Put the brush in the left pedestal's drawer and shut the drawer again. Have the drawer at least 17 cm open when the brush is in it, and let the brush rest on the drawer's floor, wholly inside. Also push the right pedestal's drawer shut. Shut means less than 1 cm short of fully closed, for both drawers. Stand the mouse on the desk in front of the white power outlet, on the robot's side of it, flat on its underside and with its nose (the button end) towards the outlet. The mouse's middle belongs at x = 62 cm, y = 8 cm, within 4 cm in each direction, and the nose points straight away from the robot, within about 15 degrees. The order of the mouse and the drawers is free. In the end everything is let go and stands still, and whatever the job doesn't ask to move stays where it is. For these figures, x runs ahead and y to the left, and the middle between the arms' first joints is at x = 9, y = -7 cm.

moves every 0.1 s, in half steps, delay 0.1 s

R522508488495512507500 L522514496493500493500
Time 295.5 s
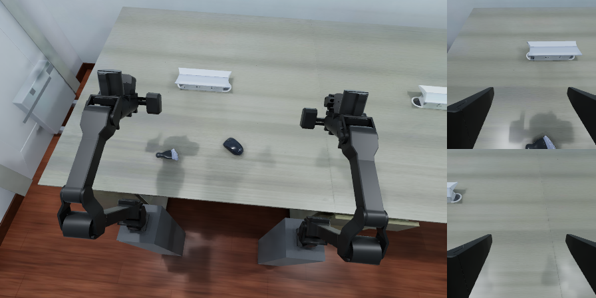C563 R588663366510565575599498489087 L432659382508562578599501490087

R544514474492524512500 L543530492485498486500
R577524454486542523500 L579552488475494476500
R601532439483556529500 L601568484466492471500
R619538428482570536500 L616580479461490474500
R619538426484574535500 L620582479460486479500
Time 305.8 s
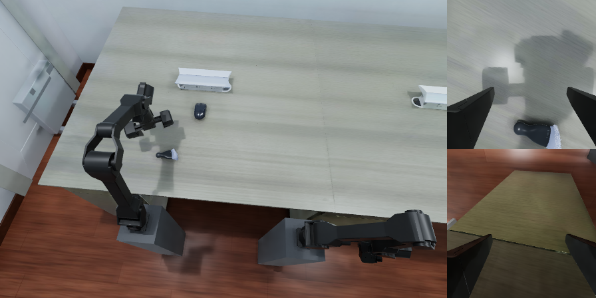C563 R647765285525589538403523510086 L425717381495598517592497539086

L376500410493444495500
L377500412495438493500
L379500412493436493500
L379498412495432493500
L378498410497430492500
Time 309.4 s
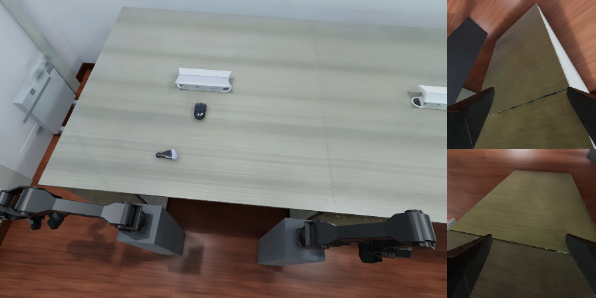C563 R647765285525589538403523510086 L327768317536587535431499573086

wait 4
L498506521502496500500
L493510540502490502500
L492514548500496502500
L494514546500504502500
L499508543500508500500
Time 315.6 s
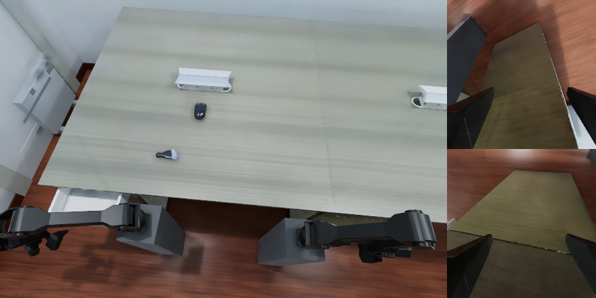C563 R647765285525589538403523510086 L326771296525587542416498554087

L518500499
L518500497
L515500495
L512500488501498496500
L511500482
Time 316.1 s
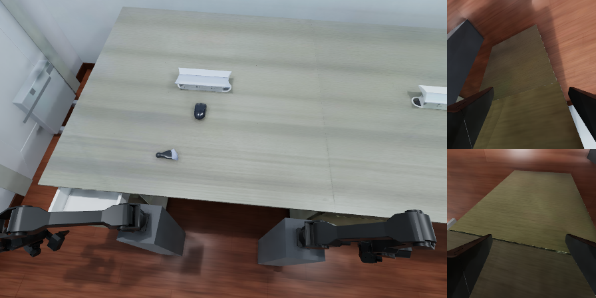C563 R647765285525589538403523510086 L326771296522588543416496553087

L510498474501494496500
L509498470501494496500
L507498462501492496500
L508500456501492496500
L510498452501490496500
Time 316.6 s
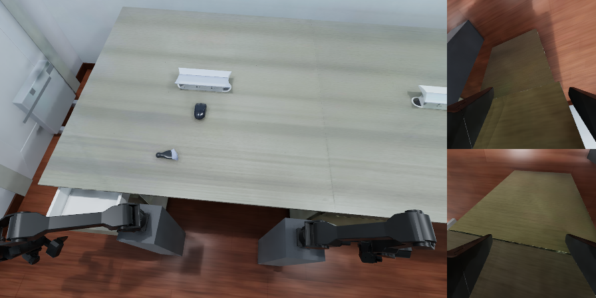C563 R647765285525589538403523510086 L326771289520587545413495549087

L509498450501488496500
L510498452499492496500
L508498454
L510498466
L509498472
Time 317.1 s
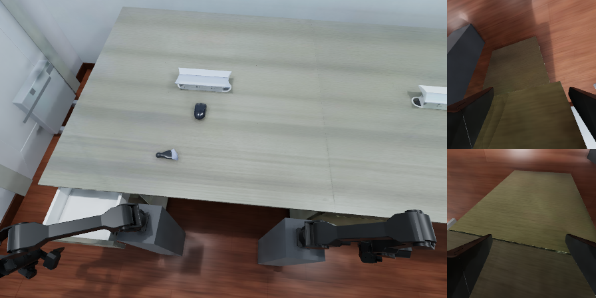C563 R647765285525589538403523510086 L325771277517587546410495543087

L499498484
L486494492
L483482487494498499500
L482474479487498504500
L489482484489500504500
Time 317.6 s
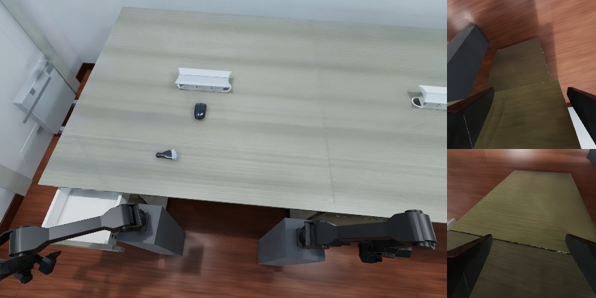C563 R647765285525589538403523510086 L324769274520587544410498543086

L497494494
hold
hold
hold
L497474494494502503500
L498450490489506506500
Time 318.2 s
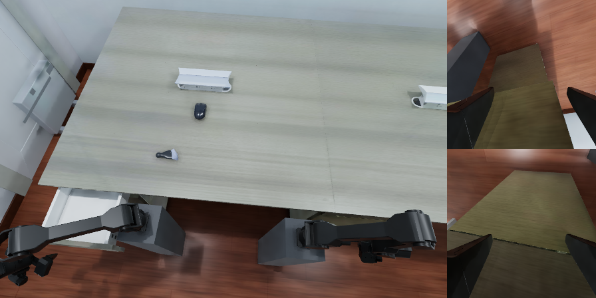C563 R647765285525589538403523510086 L322767272518590541410499543086

L500408488482512511500
L501378484478516512500
L503360491474520515500
L504354499473520517500
L519364527475518517500
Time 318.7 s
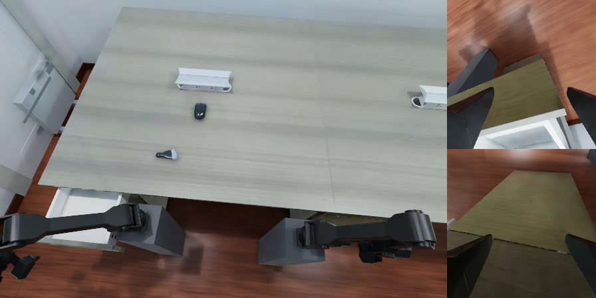C563 R647765285525589538403523510086 L322740269513597522416498554086

L533376551476514514500
L560422587485510507500
L575460613491506504500
L585486621496506501500
L581488624496508501500
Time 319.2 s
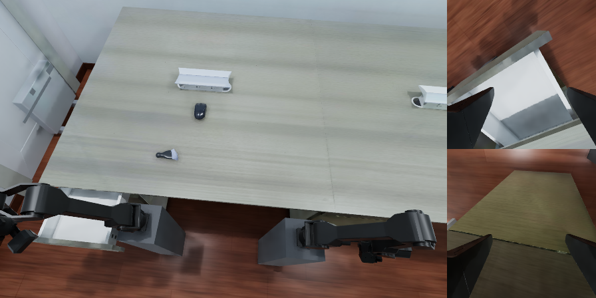C563 R647765285525589538403523510086 L335719288507600507422501563086

L585488621496512501500
L587490621496516501500
L595490613496518503500
L604492605498520502500
L615494595498524502500
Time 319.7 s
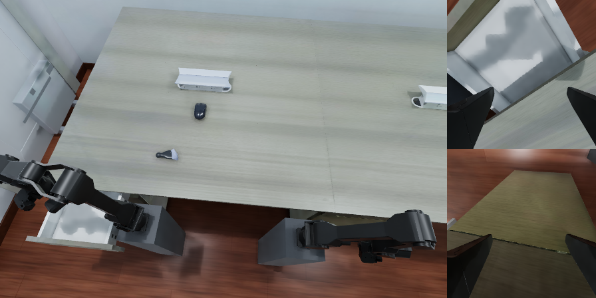C563 R647765285525589538403523510086 L357715317506600503431502572086

L619494588498526502500
L625496575498530502500
L630496570498534502500
L633498564498538502500
L636496565500540502500
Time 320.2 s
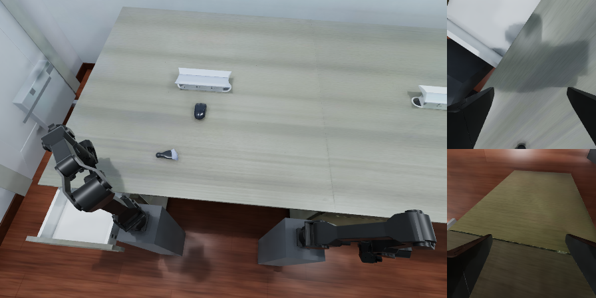C563 R647765285525589538403523510086 L388714338504600500452502588086

L635496563500542502500
L636494565503542504500
L635496563503536504500
L636500565502532502500
L627510561502526502500
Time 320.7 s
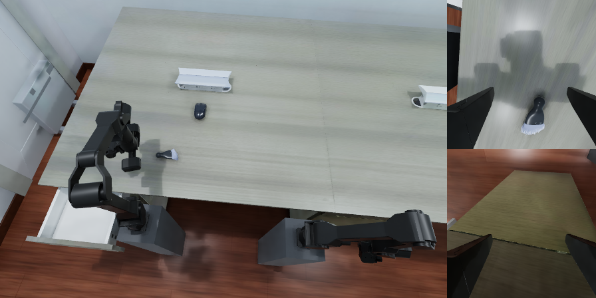C563 R647765285525589538403523510086 L422713353502600500484500599086

L618516556502520502500
L587518543502510500500
L561516532502504500500
L525510514
L509504505
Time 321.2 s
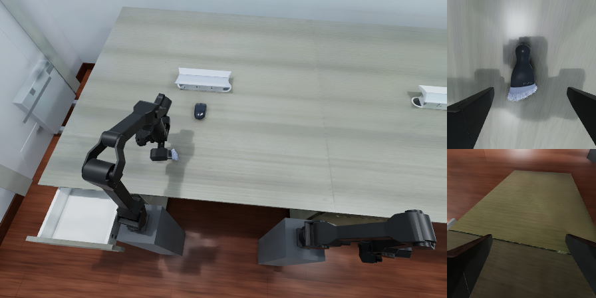C563 R647765285525589538403523510086 L444717364501600501497499600086

hold
hold
hold
L501518492500504500500
L503534483500508500500
L503554483500508500495
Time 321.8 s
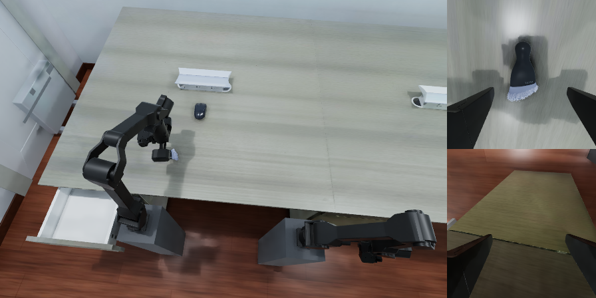C563 R647765285525589538403523510086 L444719363501600501498499600086

L502562487500506500495
L501554496500502500490
L500540500500500500490
L500520500
L500506498
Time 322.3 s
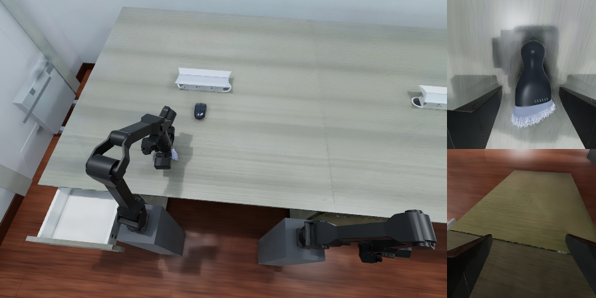C563 R647765285525589538403523510086 L445731361501600501501499600069

L502498502
hold
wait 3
L500500500500500500495
L500500500500500500495
L500500500500500500490
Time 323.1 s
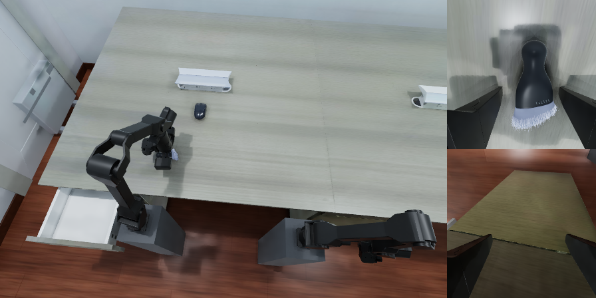C563 R647765285525589538403523510086 L445731361501600501501499600064

L500500500500500498490
L500500500500500500490
L500500500500500500490
L500500500500500500495
L500498500500500500490
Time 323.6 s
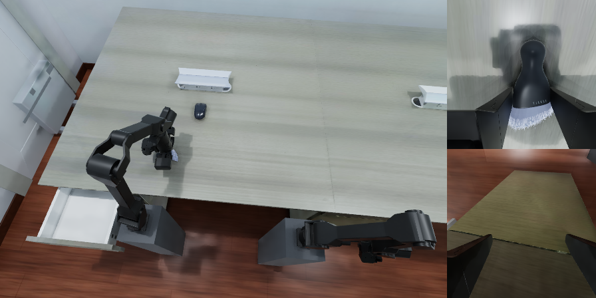C563 R647765285525589538403523510086 L445731361501600501501499600042

L496476501500500500490
L492454499500498500490
L457434489502488500490
L425428477500478500495
L391448469500464500495
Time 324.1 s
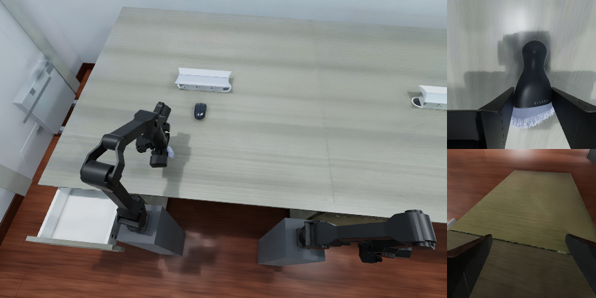C563 R647765285525589538403523510086 L440722360501600501495499600038

L374474466500454500495
L365498463498448500505
L365504463500446500500
L365506459500444500500
L365504459500442500500
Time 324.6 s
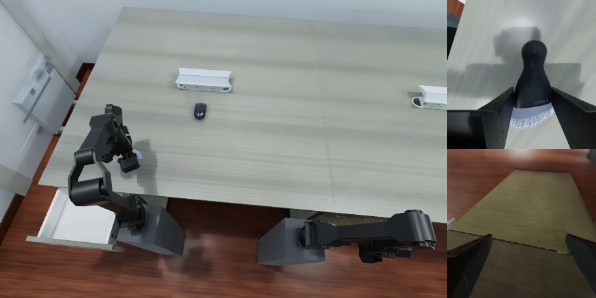C563 R647765285525589538403523510086 L408717352500600502454499589038

L370504452500444500500
L372504444500446500500
L383506425500448498500
L393506411500448498500
L416506391500448500500
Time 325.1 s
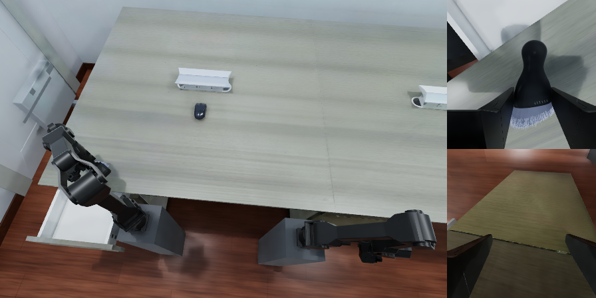C563 R647765285525589538403523510086 L376718337500600502418499558038

L434506380500448500500
L454506378500450500500
L463504385500452500500
L476504413500464500500
L483504440500476500500
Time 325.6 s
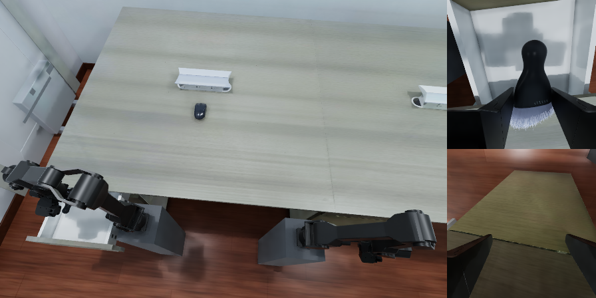C563 R647765285525589538403523510086 L362719309499600501402498518038

L495502472500490498500
L501500492
hold
hold
hold
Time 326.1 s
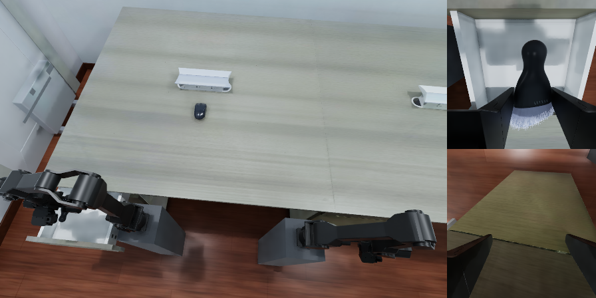C563 R647765285525589538403523510086 L361719304499600501401499511038

hold
L498522502
L501544506
L501576508
L501594508
L501606506
L500608502
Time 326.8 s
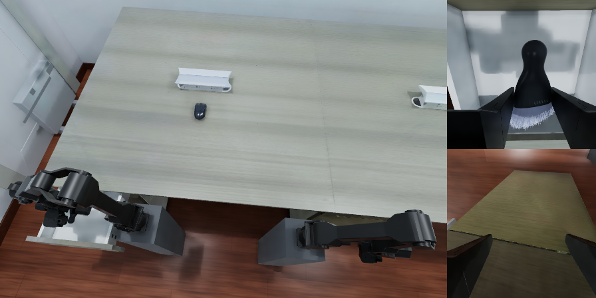C563 R647765285525589538403523510086 L361735305499600501401499511038

L500598500
L500586500
L498562500
L502544500
L500532500
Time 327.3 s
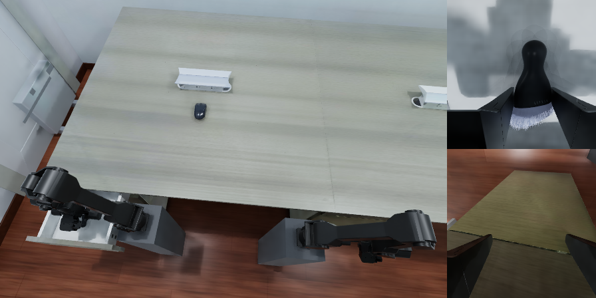C563 R647765285525589538403523510086 L361756306499600501401499511038

L502530500
L500516500498502500528
L502506502498500500528
L502500500500500500517
hold
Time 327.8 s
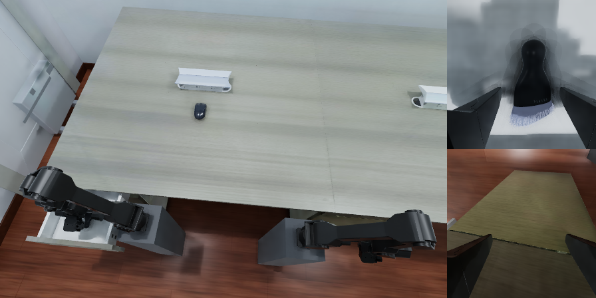C563 R647765285525589538403523510086 L361760306499600501401499511065

hold
hold
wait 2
L500476500
L500452498
L499412494
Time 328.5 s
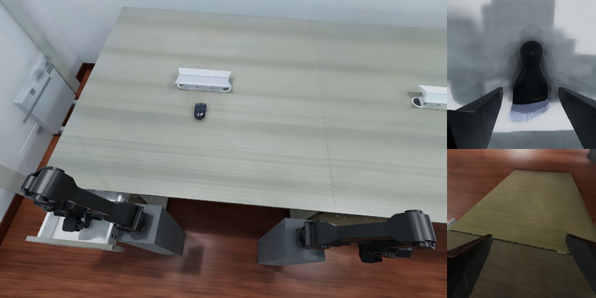C563 R647765285525589538403523510086 L361757305498600501401498511065

L498384490
L489392447504496497521
L488416409509494492521
L480458376513496494510
L480486363515498495500
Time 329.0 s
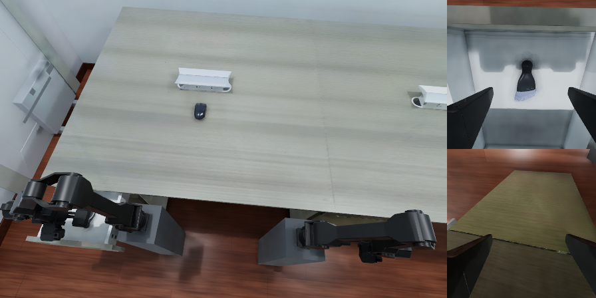C563 R647765285525589538403523510086 L359735293502600505400502508087

L477506358518500499500
L477508360521504502500
L482556398531506503500
L487600437538508499500
L495630483542506497500
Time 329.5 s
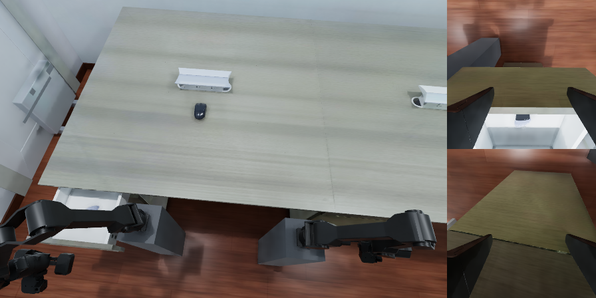C563 R647765285525589538403523510086 L354742262503597525401501511086

L496634501538502499500
L499608531528500499500
L500576547516500501500
L503538548506500501500
L505518540
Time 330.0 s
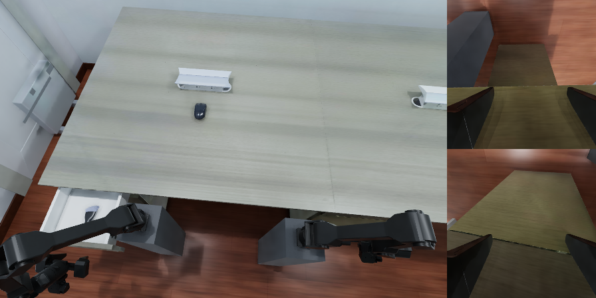C563 R647765285525589538403523510086 L354767267505587548401499512086

L504504532
L505502530
L504502536498500500500
L506502544494498503500
L506500558493498505500
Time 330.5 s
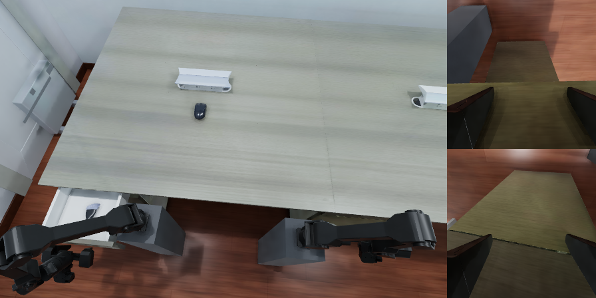C563 R647765285525589538403523510086 L355769275504588547401498511086

L508500566493498505500
L508502578493498507500
L509502586494498511500
L511502596496500513500
L511500598496500513500
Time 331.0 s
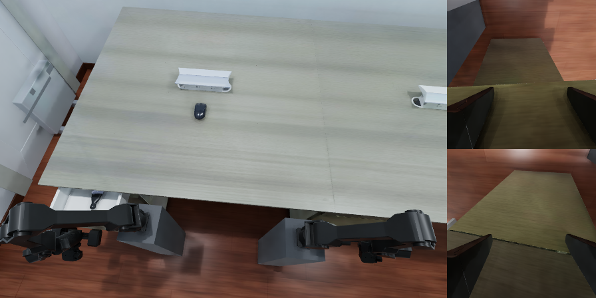C563 R647765285525589538403523510086 L357768294497591541401492510086

L509500598500502514500
L511500598504502513500
L511500598508502513500
L510498600511502514500
L508498582510502510500
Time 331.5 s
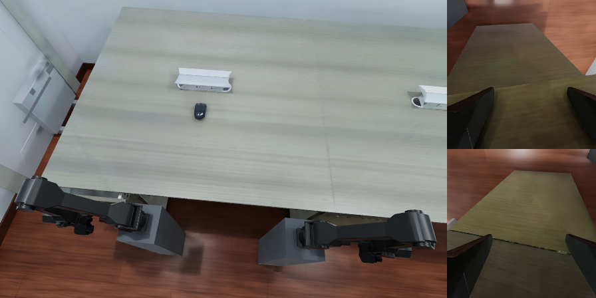C563 R647765285525589538403523510086 L360769317487590542403480511086

L507498562509502506500
L499498541507502505500
L503500526
L504500520504502499500
L502500520
